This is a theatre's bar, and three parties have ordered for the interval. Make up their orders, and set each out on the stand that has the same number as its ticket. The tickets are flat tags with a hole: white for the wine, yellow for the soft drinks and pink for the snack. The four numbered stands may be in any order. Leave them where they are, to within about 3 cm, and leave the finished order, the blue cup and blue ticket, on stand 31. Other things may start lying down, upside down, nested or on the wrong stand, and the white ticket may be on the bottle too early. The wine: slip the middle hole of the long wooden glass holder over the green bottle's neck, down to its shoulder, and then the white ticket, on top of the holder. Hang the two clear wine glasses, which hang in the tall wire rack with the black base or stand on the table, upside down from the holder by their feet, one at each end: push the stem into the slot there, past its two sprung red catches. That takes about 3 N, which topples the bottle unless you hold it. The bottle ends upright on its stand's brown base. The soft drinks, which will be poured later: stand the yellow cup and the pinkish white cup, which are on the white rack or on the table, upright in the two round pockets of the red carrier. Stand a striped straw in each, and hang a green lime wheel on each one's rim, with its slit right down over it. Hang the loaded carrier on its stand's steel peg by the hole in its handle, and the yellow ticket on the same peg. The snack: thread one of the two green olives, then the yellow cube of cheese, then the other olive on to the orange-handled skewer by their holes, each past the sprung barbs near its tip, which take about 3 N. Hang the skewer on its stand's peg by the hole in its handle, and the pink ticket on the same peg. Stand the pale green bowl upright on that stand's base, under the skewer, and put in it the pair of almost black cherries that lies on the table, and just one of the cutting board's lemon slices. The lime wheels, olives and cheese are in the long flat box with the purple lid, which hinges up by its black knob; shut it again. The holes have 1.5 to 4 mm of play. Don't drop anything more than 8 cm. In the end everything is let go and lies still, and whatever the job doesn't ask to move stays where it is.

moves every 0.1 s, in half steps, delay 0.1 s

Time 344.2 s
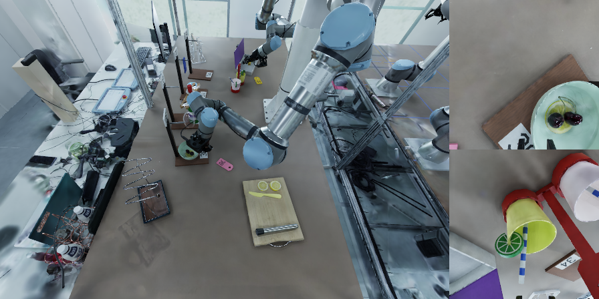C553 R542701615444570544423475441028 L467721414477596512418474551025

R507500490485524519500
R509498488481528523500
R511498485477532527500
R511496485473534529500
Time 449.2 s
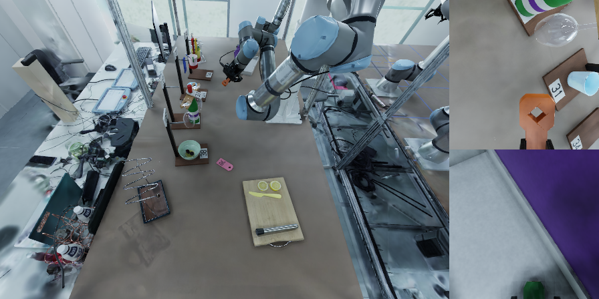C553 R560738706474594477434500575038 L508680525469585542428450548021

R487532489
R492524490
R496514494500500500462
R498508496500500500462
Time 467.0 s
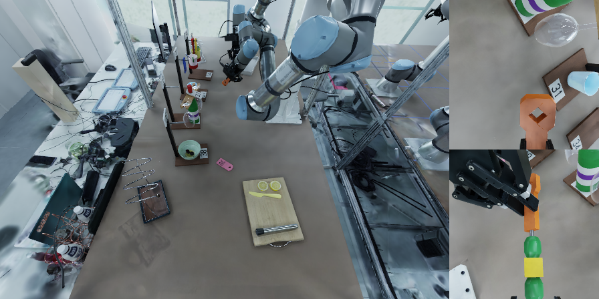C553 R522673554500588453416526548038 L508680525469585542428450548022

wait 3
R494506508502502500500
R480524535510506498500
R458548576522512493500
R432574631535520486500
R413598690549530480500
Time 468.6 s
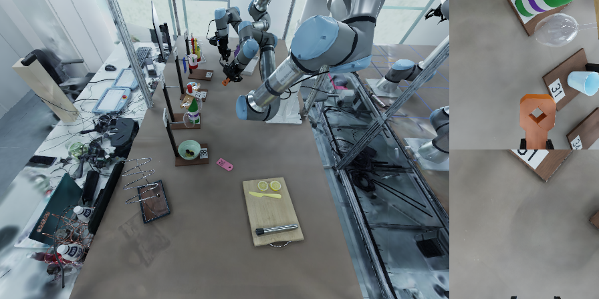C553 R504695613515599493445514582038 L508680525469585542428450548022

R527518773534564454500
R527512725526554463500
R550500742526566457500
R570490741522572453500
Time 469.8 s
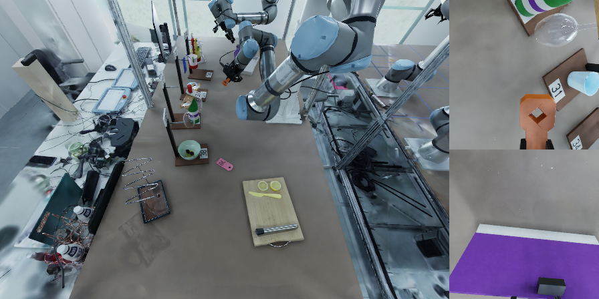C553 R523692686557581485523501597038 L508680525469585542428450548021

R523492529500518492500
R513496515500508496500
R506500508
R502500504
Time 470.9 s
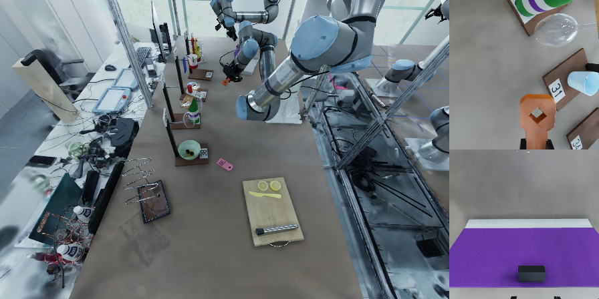C553 R527691691559578480533500594038 L508680525469585542428450548021

R506534496500500500516
R506530496500500500515
R508532496
R508530496
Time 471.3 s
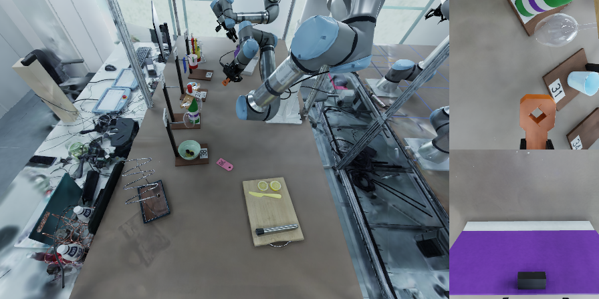C553 R528694691559578480533500594054 L508680525469585542428450548021

R510530496
R510530494
R510530494
R508528494
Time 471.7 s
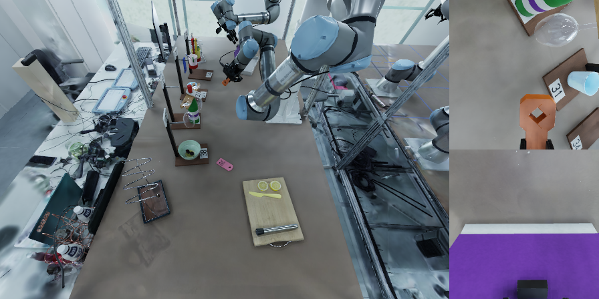C553 R529697690559578480533500594054 L508680525469585542428450548021

R508526496
R508522496
R506520496
R506516496
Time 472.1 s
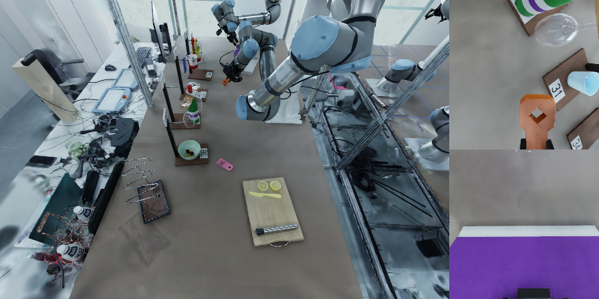C553 R530700690559578480533500594054 L508680525469585542428450548021

R506516496
R506514496
R508512496
R508510498
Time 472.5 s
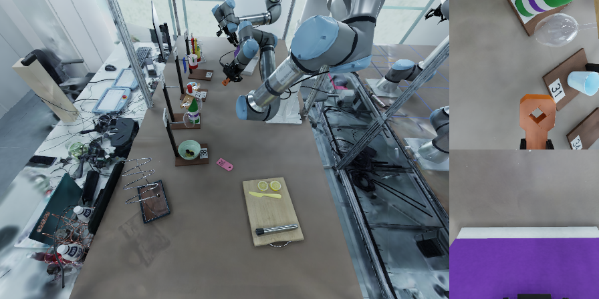C553 R530702690559578480533500594054 L508680525469585542428450548021

R508510498
R506508496
R506508496
R506508496
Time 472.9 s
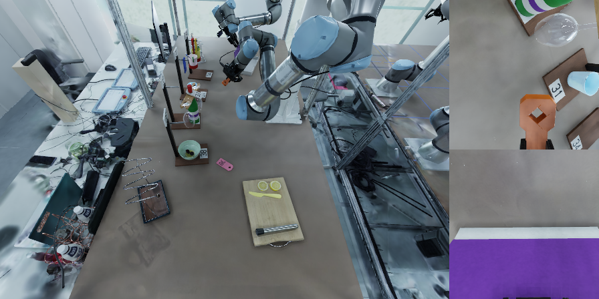C553 R531703690559578480533500594054 L508680525469585542428450548021

R506506496
R506506496
R506506496
R506506494
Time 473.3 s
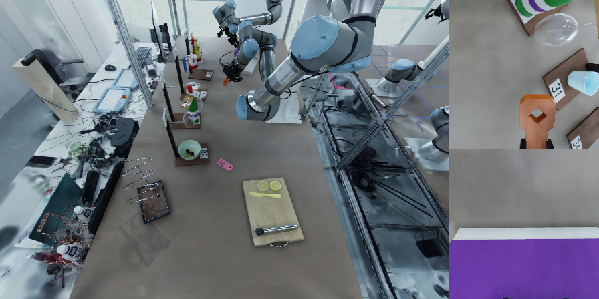C553 R532704689559578480533500594054 L508680525469585542428450548021

R506506494
R506508494
R504506496
R504506496
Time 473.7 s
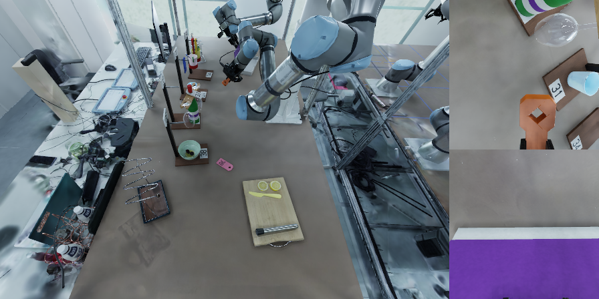C553 R532705689559578480533500594054 L508680525469585542428450548021

R502504496
R502502496
hold
R500500498500500500460
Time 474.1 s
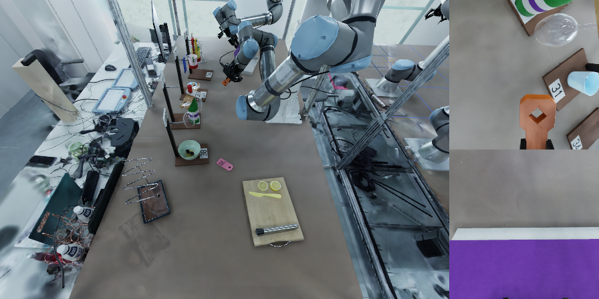C553 R533706689559578480533500594054 L508680525469585542428450548021

R500500498500500500460
R500500498500500500460
R500500498500500500460
R500500500500500500463
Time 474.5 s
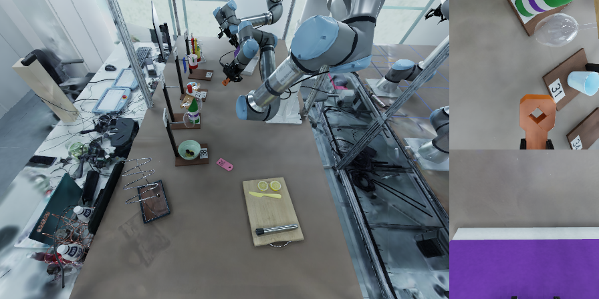C553 R533706689559578480533500594037 L508680525469585542428450548021

R500500500500500500463
R500500500500500500463
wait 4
R510496498502500510490
R520492493507500518490
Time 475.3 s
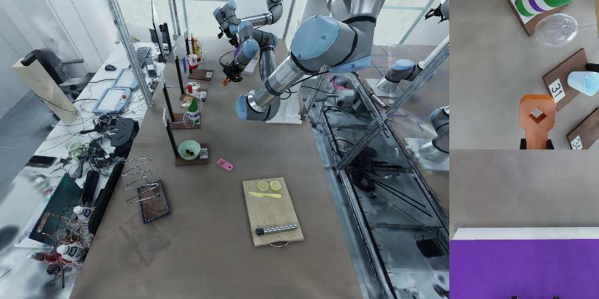C553 R533706689559578480533500594037 L508680525469585542428450548021

R524490491507500522490
R531490488509500528490
R535490486512500531490
R533492488509500530490
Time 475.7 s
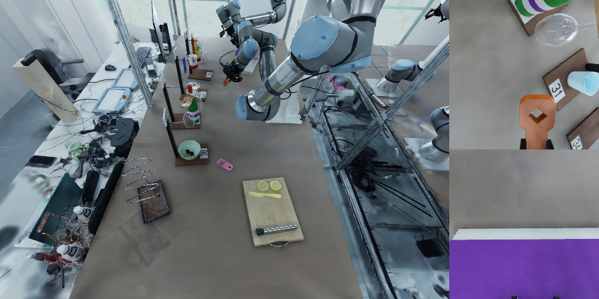C553 R535705688552583482533500594037 L508680525469585542428450548021

R535494486512500531490
R537494486512500533490
R533496488510500532490
R535498486512500533490
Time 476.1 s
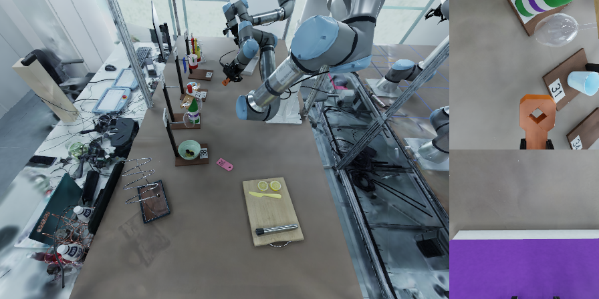C553 R540704686541590486533500594037 L508680525469585542428450548021

R537498486512500533490
R533500486510500532490
R533502486510500534490
R535504486512500533490
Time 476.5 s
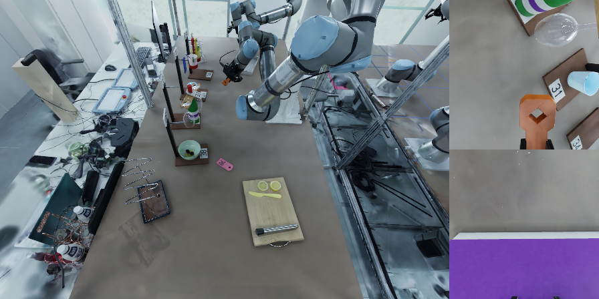C553 R544704685528596491533499595037 L508680525469585542428450548021

R531504486510500532490
R533506486510502532490
R533506486510502534490
R531506488510502532490
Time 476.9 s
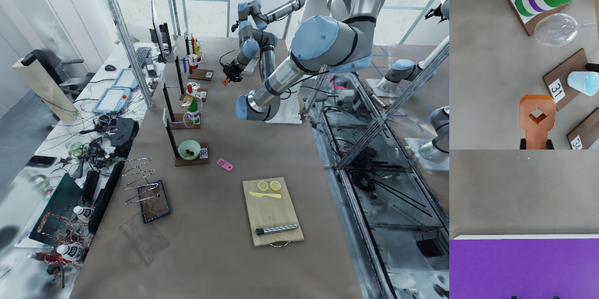C553 R548705683515599495533499595037 L508680525469585542428450548022

R531508486510500534490
R533510486512500533490
R529510487510500532490
R529512487510500532490
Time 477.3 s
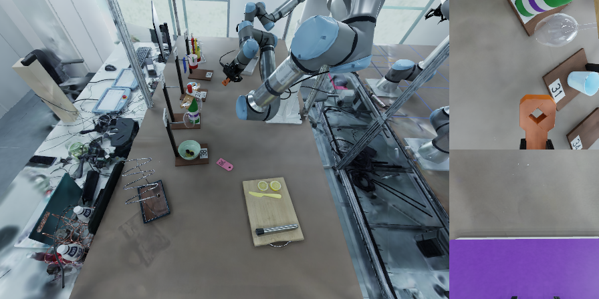C553 R553707682500600501533499594037 L508680525469585542428450548022

R531514486510500534490
R527514489510500532490
R529516487510500532490
R529518487510500534490
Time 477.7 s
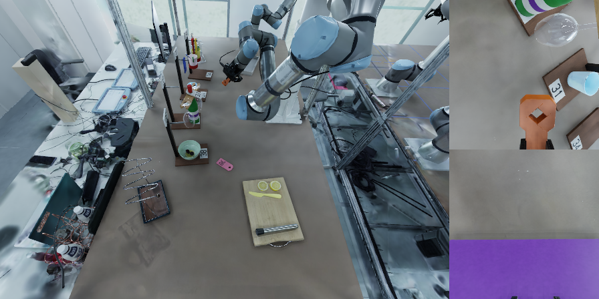C553 R556709681488599505533499594037 L508680525469585542428450548021

R525518487508500532490
R525520487510500534490
R525522487510500534490
R523520489508500532490
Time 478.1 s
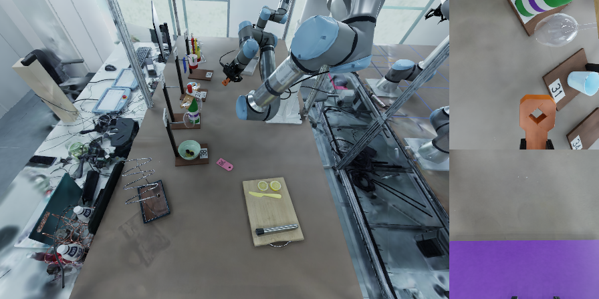C553 R560712679475596510533499594037 L508680525469585542428450548021

R523524487508500534490
R523526487510498534490
R519524487508498532490
R519528485510496534490
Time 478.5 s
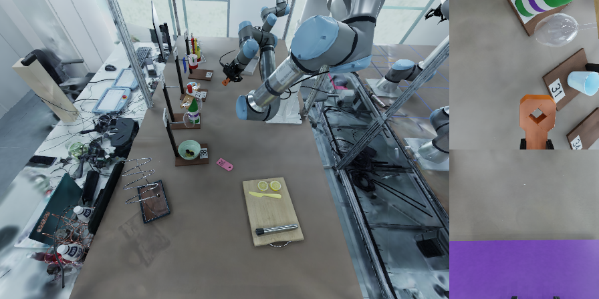C553 R564715679461591516535499594037 L508680525469585542428450548021

R519528485510496534490
R517526487508496532490
R519528487510498534490
R519532487510498534490
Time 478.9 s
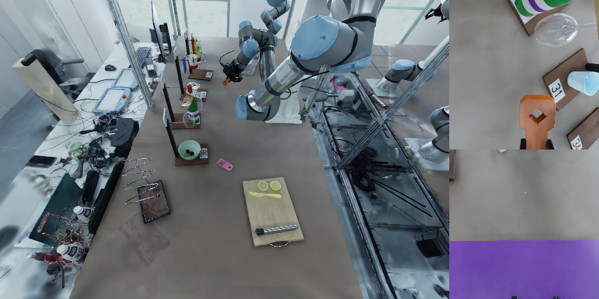C553 R566718678451585519534499594037 L508680525469585542428450548021

R517530489510498532490
R517532489510498532490
R517534489510498534490
R516532491509500530490
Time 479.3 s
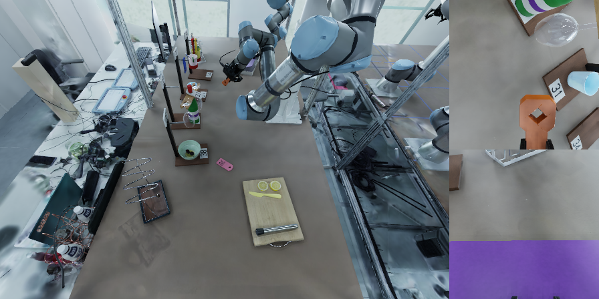C553 R568722677440577522533499594037 L508680525469585542428450548021

R514534493510500534490
R514536493512500533490
R512534493510500532490
R510536494512500533490
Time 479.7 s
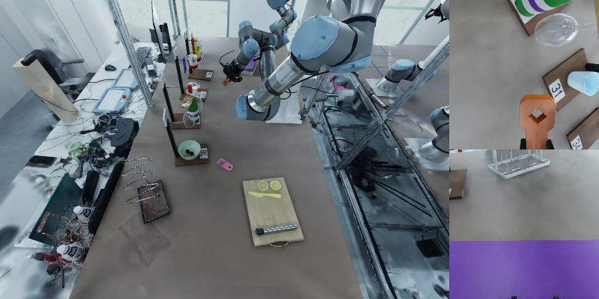C553 R570726676430567525533500594037 L508680525469585542428450548021

R508538496512500533490
R506534496510500532490
R504526496507500524490
R502516498505500514490
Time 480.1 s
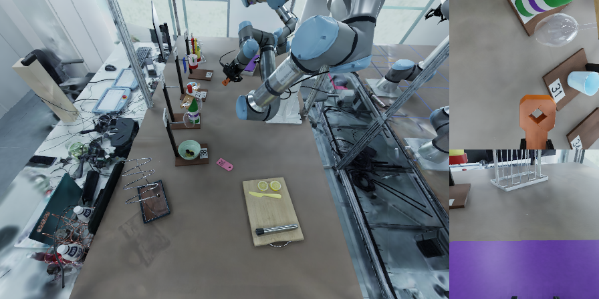C553 R571730675422556528534500594037 L508680525469585542428450548021

R502508498502500508517
R500504498502500504517
R500502498500500502517
R500502500500500502517
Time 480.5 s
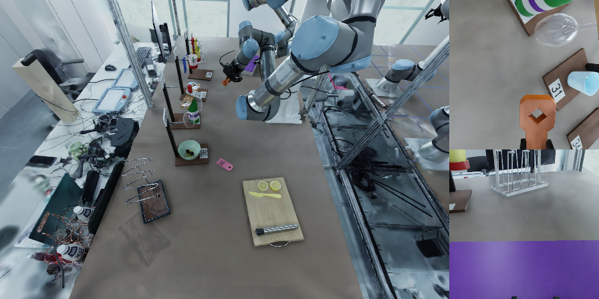C553 R571732675419552529534500594040 L508680525469585542428450548021

R500502500500500500511
hold
hold
hold
hold
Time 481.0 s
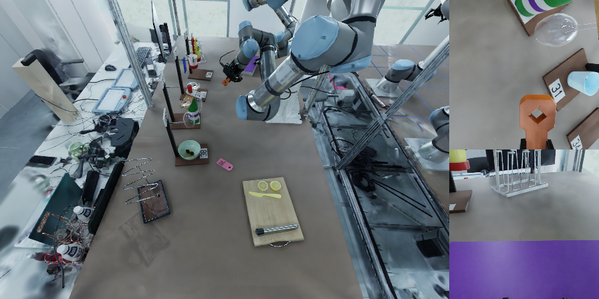C553 R571732675419551529534500594054 L508680525469585542428450548021

hold
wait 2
R504482500
R510468498
R520442493
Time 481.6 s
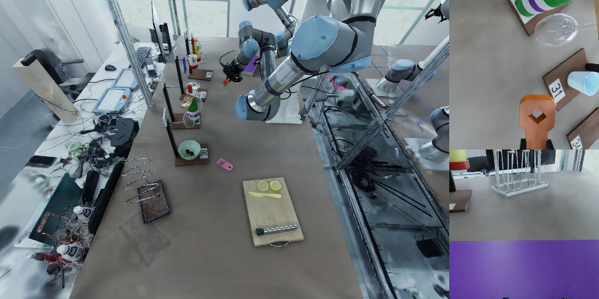C553 R571732675419551529534500594054 L508680525469585542428450548021

R528422491
R529418489
R527418489
R520440491
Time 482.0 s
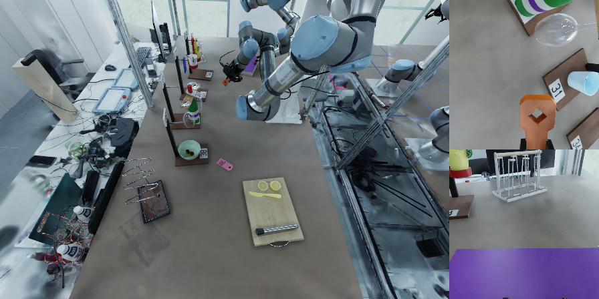C553 R574724674419552529534500594054 L508680525469585542428450548021

R514460493
R508478498
R504488498
R502494500
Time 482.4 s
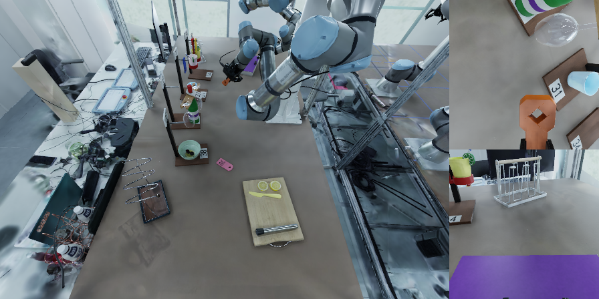C553 R576718673419551529534500594054 L508680525469585542428450548021

hold
hold
hold
hold
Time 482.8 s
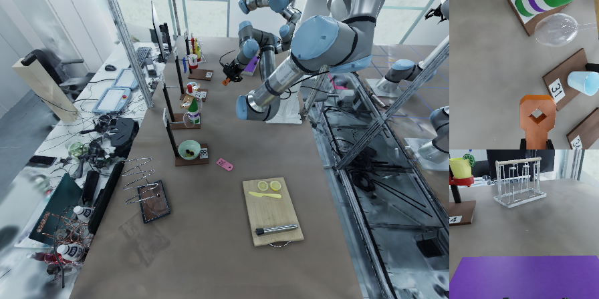C553 R576717673419551529534500594054 L508680525469585542428450548021

hold
L492504492498500502490
L472510467494504510490
L440516429489508523490
L404522381482512539490
L372524332473516553490
L347518285463520564490
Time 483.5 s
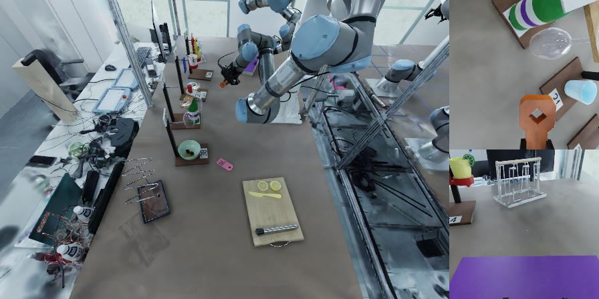C553 R576717673419552529534500594054 L502682518463584539433446552021

L377512320468516552490
L370500290461516558490
L370486264453516560490
L396484307460512550490
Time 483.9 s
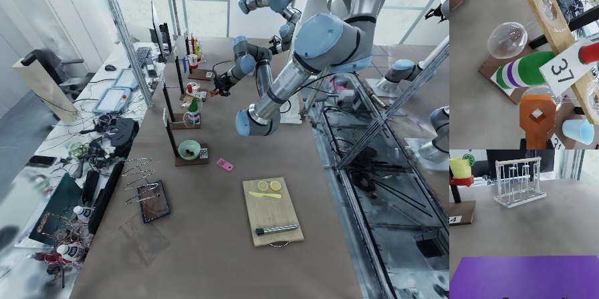C553 R576717673419551529534500594054 L486684494446578531451441564021

L395470277453514554490
L400456259447512555490
L424460303456510544490
L429448287450508545490
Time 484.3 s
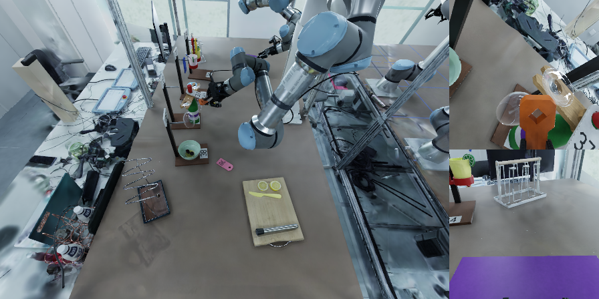C553 R576717673419551529534500594054 L473681468430569520469445578021

L439440287448508543490
L447434286446506543490
L458434306450504539490
L470444347461502530490
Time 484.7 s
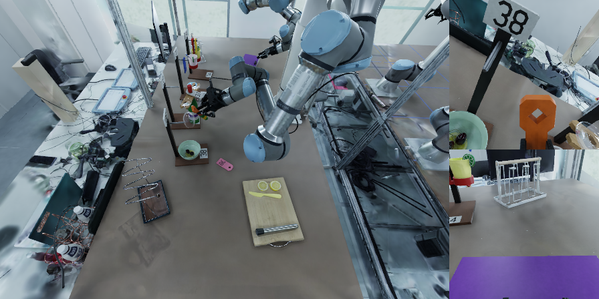C553 R576717673419551529534500594054 L465675443419558510481458589021

L483460399473500519490
L491476440485500511490
L494486468492500506490
L497492484
